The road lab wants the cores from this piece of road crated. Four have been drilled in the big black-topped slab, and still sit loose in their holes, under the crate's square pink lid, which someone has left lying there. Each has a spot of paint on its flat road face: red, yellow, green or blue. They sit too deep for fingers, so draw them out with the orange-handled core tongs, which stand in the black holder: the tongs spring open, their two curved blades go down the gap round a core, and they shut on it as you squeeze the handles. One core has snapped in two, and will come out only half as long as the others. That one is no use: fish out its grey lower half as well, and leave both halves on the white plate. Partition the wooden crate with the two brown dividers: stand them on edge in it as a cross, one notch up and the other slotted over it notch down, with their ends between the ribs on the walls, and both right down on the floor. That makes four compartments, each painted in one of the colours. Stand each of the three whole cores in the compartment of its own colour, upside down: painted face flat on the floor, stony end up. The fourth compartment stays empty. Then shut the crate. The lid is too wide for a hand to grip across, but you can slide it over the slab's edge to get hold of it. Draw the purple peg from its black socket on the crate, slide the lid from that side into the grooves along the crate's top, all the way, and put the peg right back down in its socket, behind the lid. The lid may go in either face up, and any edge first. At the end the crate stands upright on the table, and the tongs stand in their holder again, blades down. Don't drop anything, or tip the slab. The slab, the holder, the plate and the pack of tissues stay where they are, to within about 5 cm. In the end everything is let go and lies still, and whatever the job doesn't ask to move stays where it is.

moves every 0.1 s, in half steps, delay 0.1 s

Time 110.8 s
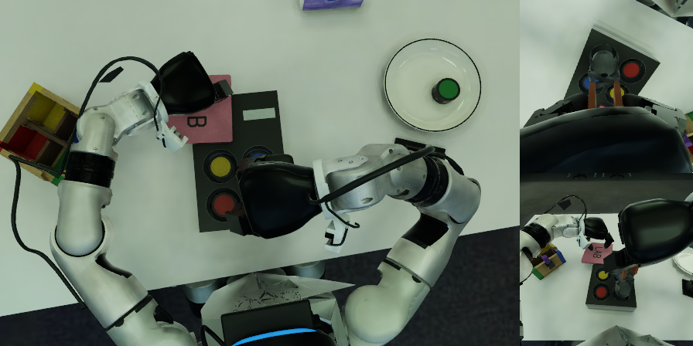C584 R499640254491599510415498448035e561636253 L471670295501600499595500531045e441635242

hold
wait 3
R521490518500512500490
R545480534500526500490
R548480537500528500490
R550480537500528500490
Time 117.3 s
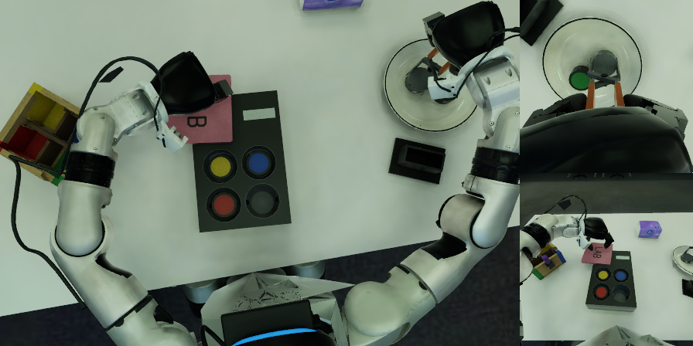C584 R573659313511599508445499584038e570639245 L471670295501600499595500531045e441635242

R500496502
R496474501502498502500
R492454501
R471444501500490502500
R453450502498484502500
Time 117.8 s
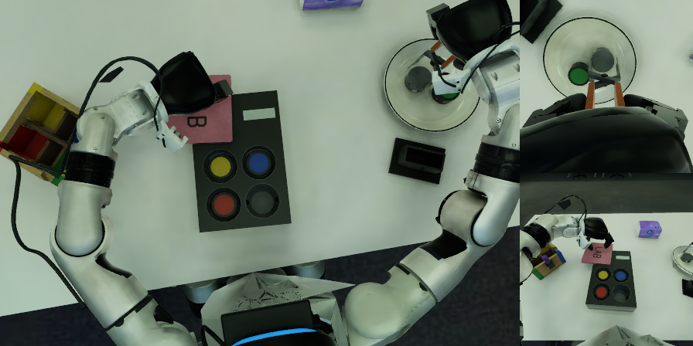C584 R572652313510599510444497583039e568637246 L471670295501600499595500531045e441635242

R437462501495478503500
R429470500495476505500
R425474499497476506500
R423474499499474506500
R418474496499472506500
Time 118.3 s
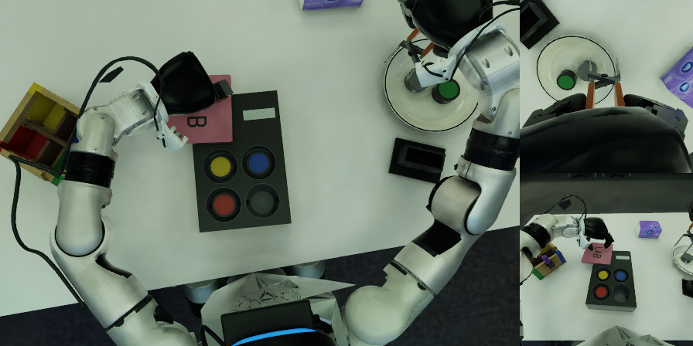C584 R556643314506599510431497572039e563633250 L471670295501600499595500531045e441635242

R414474493499470506500
R442482494499478504500
R441482490501478504500
R433482486499474504500
R414478483501470506500
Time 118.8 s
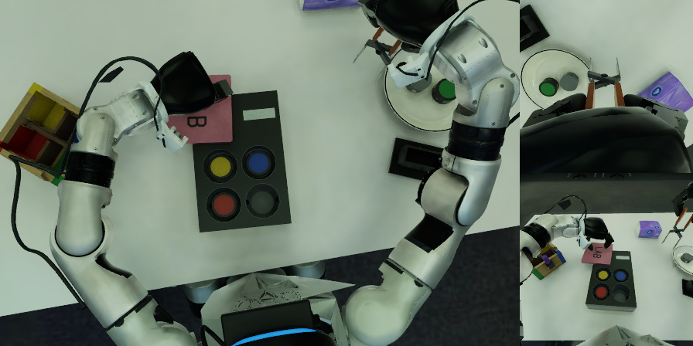C584 R542639312502599510419496559039e560632253 L471670295501600499595500531045e441635242

R441486488499478504500
R444488484501478504500
R435488478499474504500
R420486472501470506500
R419488466499468506500
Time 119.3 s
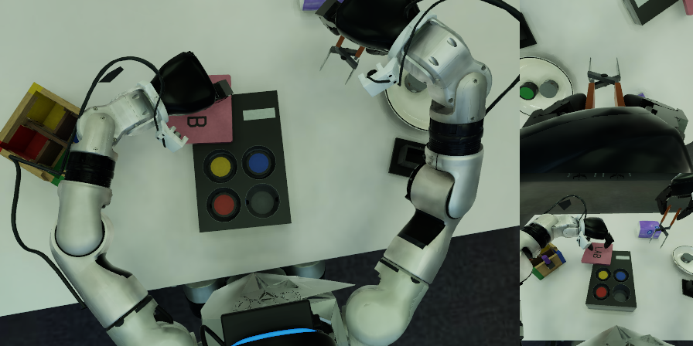C584 R530638309499600509411495546039e557632255 L471670295501600499595500531045e441635242

R419486462501466506500
R425490463499468504500
R428494459499468504500
R429496453499468504500
R435496454501468504500
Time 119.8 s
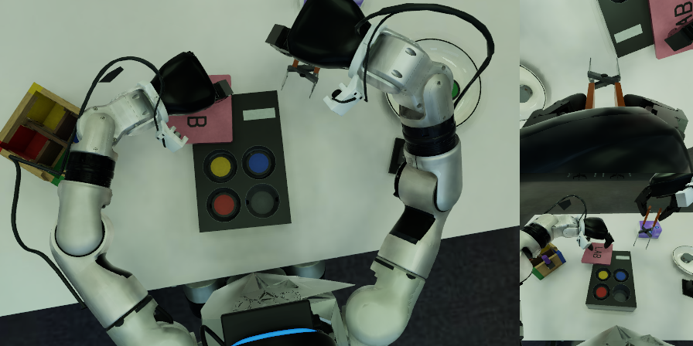C584 R512636301495600508403493522039e553634257 L471670295501600499595500531045e441635242

R438498451501468504500
R438500447499466504500
R444500450500470502500
R446500446500468502500
R448504440500466502500
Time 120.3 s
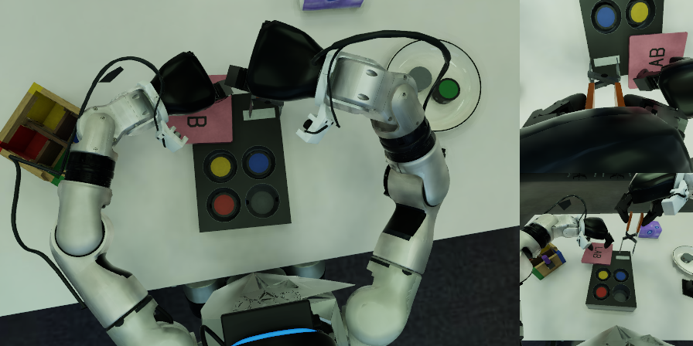C584 R500636291492599508400492501039e550636258 L471670295501600499595500531045e441635242

R455504445500470502500
R458506440500470500500
R457506434502466500500e479516506
R464506441500470500500e479516506
R468502440502470500500
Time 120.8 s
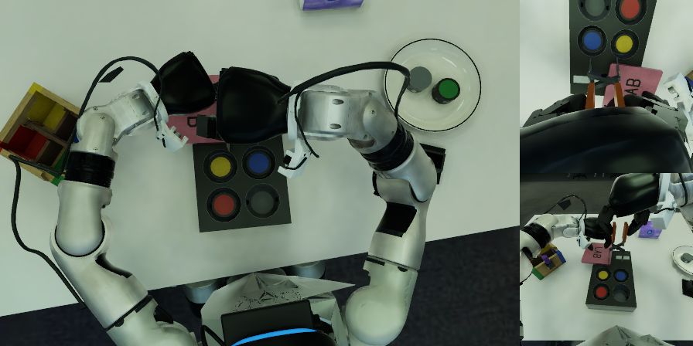C584 R490638277491599507404493474039e547638259 L471670295501600499595500531045e441635242

R471502436504468501500
R473504443502470500500
R478504439502470498500
R480506438502468498500
R484504442502472498500
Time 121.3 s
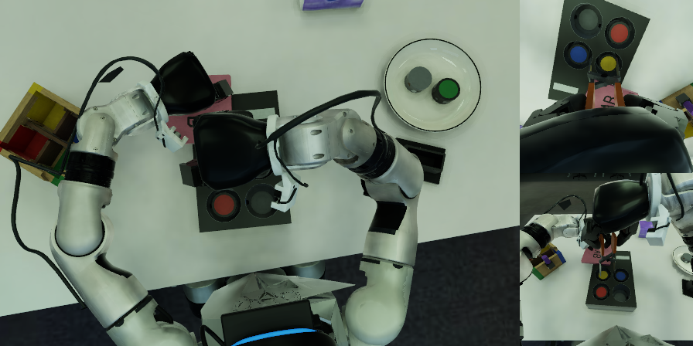C584 R484639264490599509412495454039e543640260 L471670295501600499595500531045e441635242

R486506451500476498500
R489508458500478498500
R492510462500480500500
R495508471500486500500
R496512479500490500500
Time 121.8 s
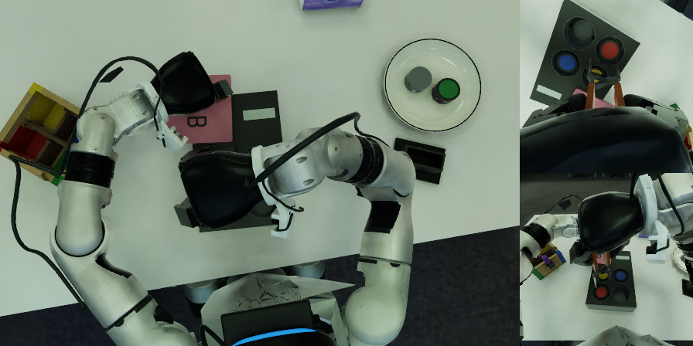C584 R483640256490599510419498442039e541640261 L471670295501600499595500531046e441635242

R495514485498492500500
R495516491498494502500
R495516493
R497516493500496500500
R497514493
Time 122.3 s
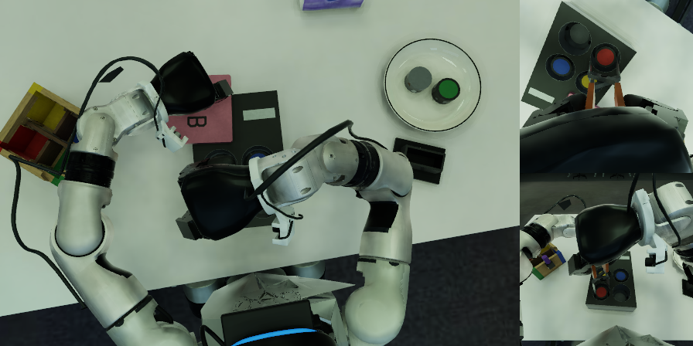C584 R482643253490599510422498437039e541642261 L471670295501600499595500531046e441635242

R497510495
R496506497
hold
hold
hold
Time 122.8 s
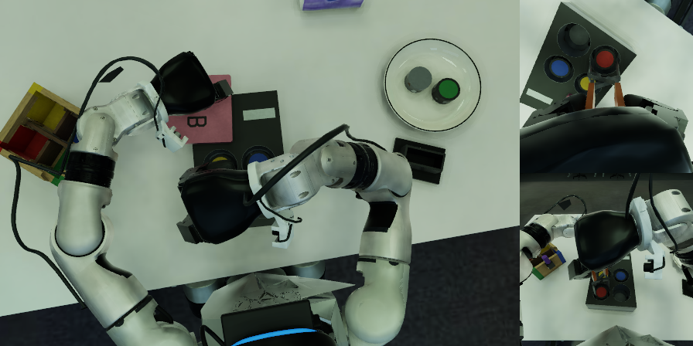C584 R482645252490599510423499437039e541644260 L471670295501600499595500531046e441635242

R498504502498498502500
R498508502499498504500
R498508502
hold
R500510500
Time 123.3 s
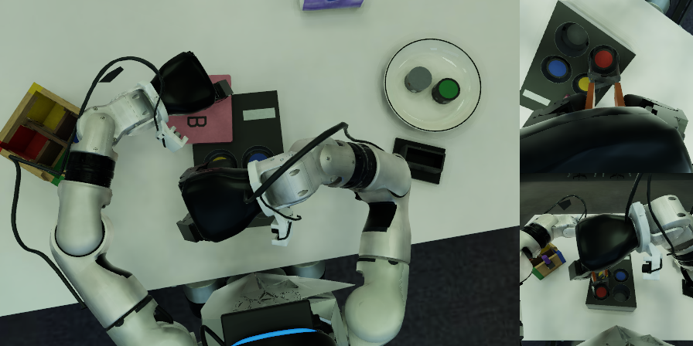C584 R482646253489599510423497436039e542645260 L471670295501600499595500531046e441635242

R500522500
R500528500
R500530498
R498530498
R498530498
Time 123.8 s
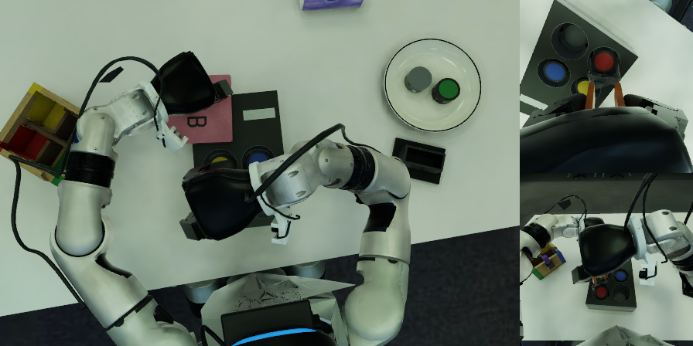C584 R482652253488599509423497437039e543649260 L471670295501600499595500531046e441635242

R498520500
R500508498
hold
hold
R500500498500498500460
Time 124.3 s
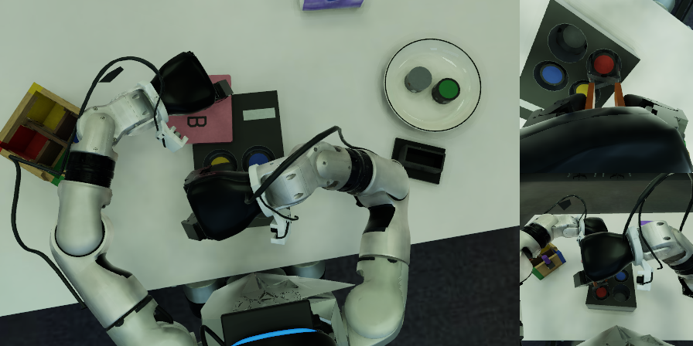C584 R482654253488599510423497437039e543651259 L471670295501600499595500531046e441635242

R500500498500498500460
R500500498500500500469
R500500500500500500469
R500500500500500500469
hold
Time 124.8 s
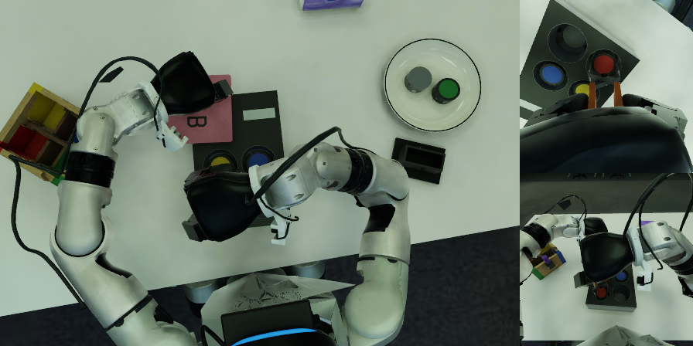C584 R482654253488599510423497436035e543650259 L471670295501600499595500531046e441635242

hold
R500482500
R500462500
R500446498
R500442500
R502442500
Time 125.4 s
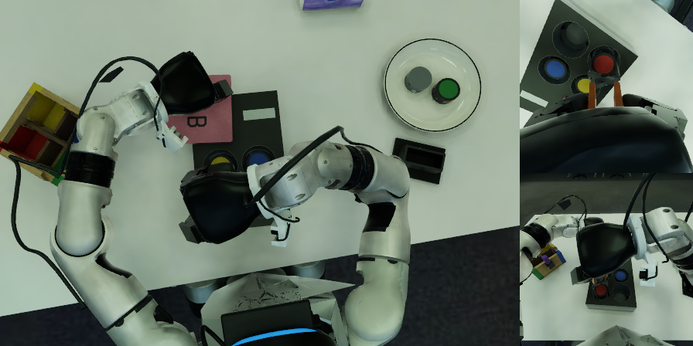C584 R482647253489599512424499435035e541645260 L471670295501600499595500531046e441635242

R502442500
R502440500
R502436500
R502456500
R502478502
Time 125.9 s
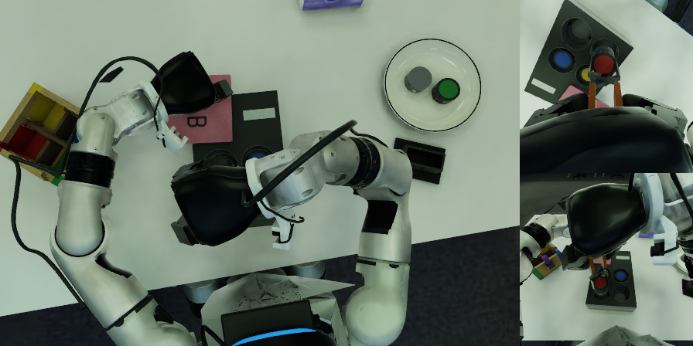C584 R482635253489599512423499436035e539637261 L471670295501600499595500531046e441635242

R502494502
R500496500
R500496500
R500496500
hold
hold
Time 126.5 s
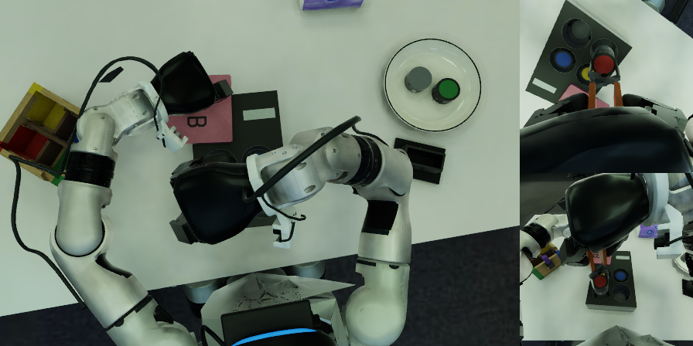C584 R482634253489599510423498436035e539636261 L471670295501600499595500531046e440635241

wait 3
L492490501498492487506
L483480503497484473506
L477472504496478463507
L477470506495478461507
R501496518494506511490 L477468504495478461509
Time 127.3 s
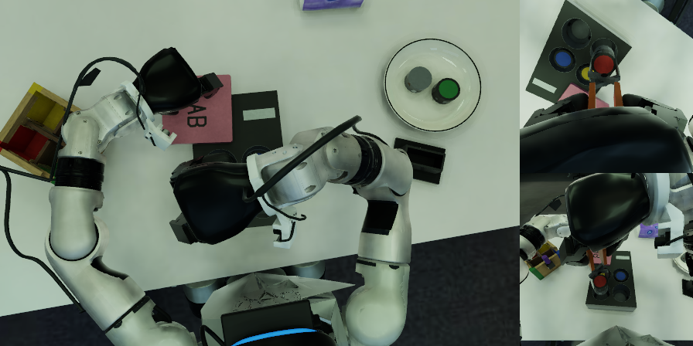C584 R482634253488599510423498436035e540637261 L468667296518598497590485541047e438636240

R504494537490514525490 L477468504495478459508
R505492552486520532490 L477468504493478458510
R505490556488520534490 L477466506493478458509
R503488553488520534490 L475466506493478458510
R503490553488520534490 L473466503493478460509
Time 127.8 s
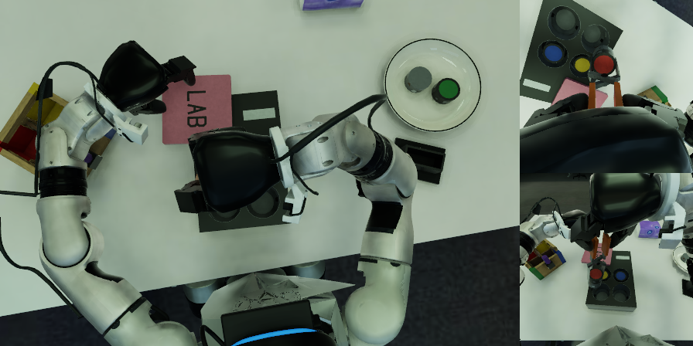C584 R482633262468595501419473447035e543643260 L462661297547588498573463557052e435639237

R505490554488520534490 L475466504493478460510
R505488554488520534490 L475466504491478460509
R503488553488520534490 L477468504491480458510
R503488551488520534490 L477466504491482458508
R503490551488520534490 L475466504491482458509
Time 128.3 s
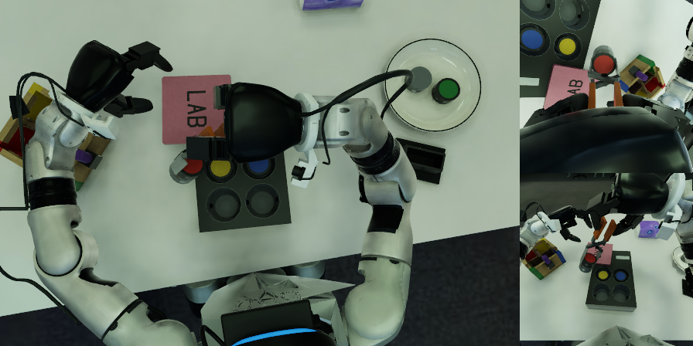C584 R484631274444583497423447465035e545650259 L457654298571571502550449570058e432641234

R503488551488520534490 L473466503491482458508
R502488549488520534490 L473468503489482458507
R502488549488520534490 L475468504489484458506
R504488549488520534490 L475466504489484458506
R504488549488520534490 L473468503489484458506
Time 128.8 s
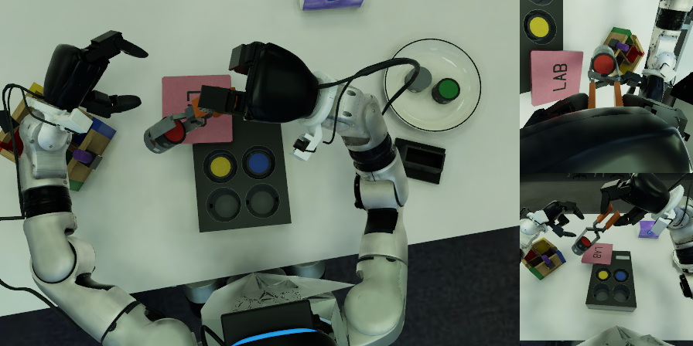C584 R484629285426567499435427482035e544655258 L451648299587549507525444579061e431642232

R504488549488520534490 L473468503491486458505
R502488549488520534490 L473468503491488458505
R499492530494512521490 L482478501495492473505
R499494526495510519490 L484480499494494475505
R498494524495510519490 L484482499494494475505
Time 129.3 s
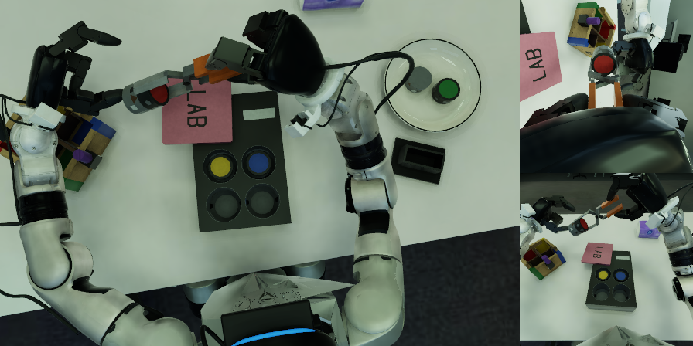C584 R485627295412547504452412499035e542659257 L446642300596524514501445584062e430643231

R498492524495510519490 L482482501495494473505
R498494514498508512490 L488488500497496483505
R496494510498506510490 L490490500496496485505
R495494507501504508490 L492494501496498487505
R494492509500504510490 L490492498496498485500
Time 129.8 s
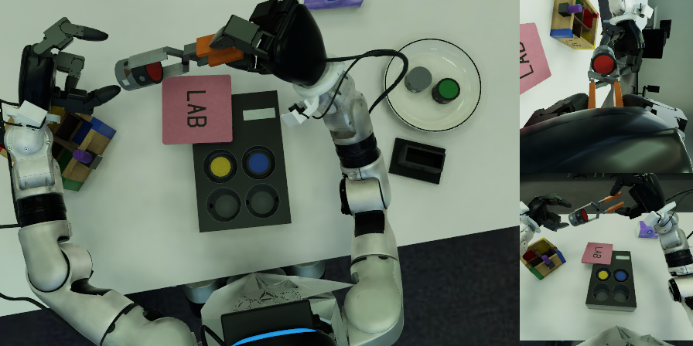C584 R486627301407537508464407508035e540660256 L444639301598509517490449585062e429643230

R494492509501504508490 L490492498498498486500
R493490507500504510490 L490492498496496485500
R493490507500504510490 L490490500498496486500
R492490501503502507490 L496494499497498491500
R491492494
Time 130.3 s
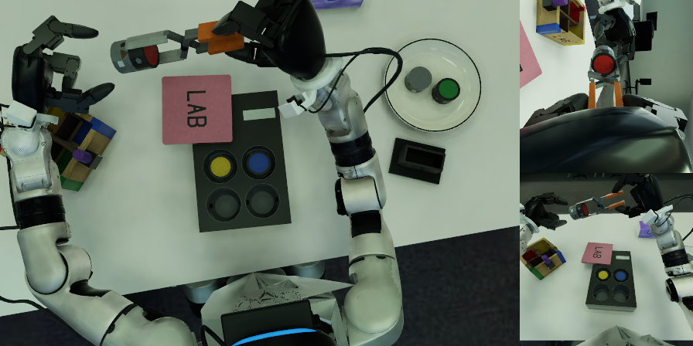C584 R487627305405529511473405514035e538661256 L441637301598498520482451586063e429644229

R490490490507498497490
R490490488507498497490
R490490488507498497490
R490492488507498497490
R492494488507498497490
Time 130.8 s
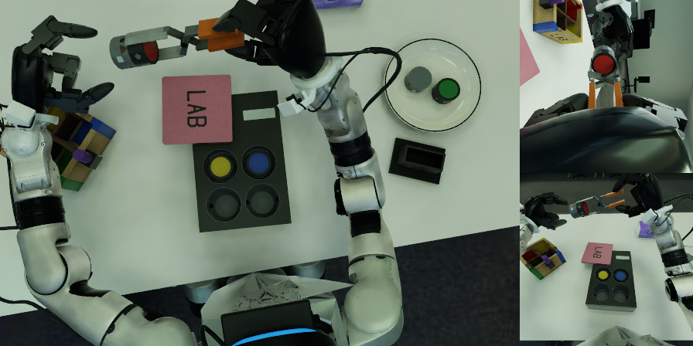C584 R486626305405529512473405513035e538660256 L442637301598498520482452586063e429644229

R493496493
R497496495
hold
hold
hold
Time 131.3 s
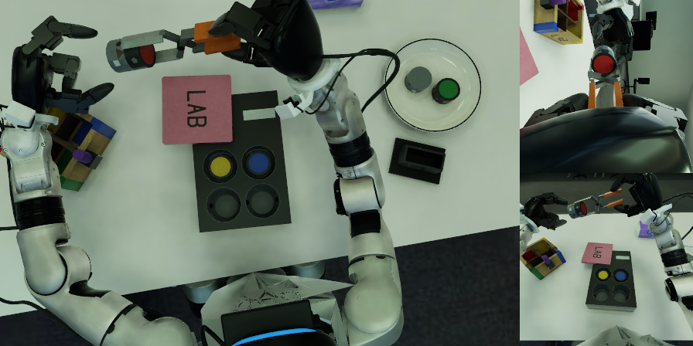C584 R486626304405529512472405511035e538660257 L442637301598498520482452586063e429644229

hold
L505504507496504497500
L512508514493508493500
L518506515493508493500
L519504509497504495500
L519500505
L522500504
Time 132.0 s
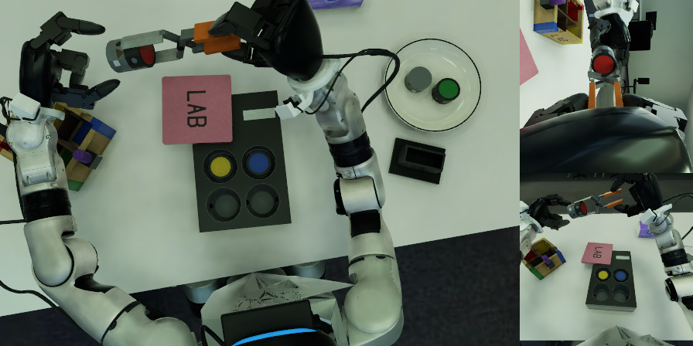C584 R486626304405529512472405511035e538660257 L444638303598495517483456588063e430644232

L521502506
L522502504
L518504503
L516504501498504502466
L508504501498502502466
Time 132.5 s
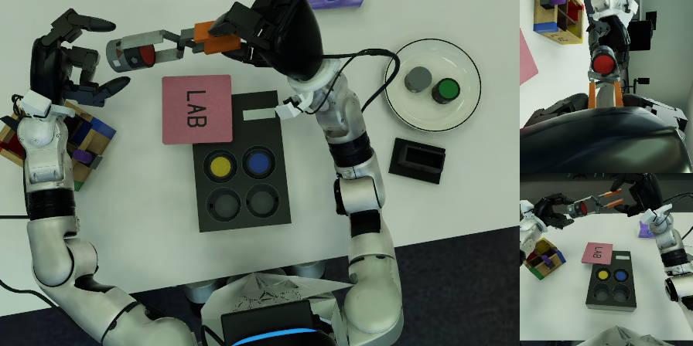C584 R486626304405529512472405511035e538660257 L448638303599494516483456588057e430644231

L504504501498502502476
L504502501500502502488
L504502501500502502490
L504502501500500502490
L504502501500500502490
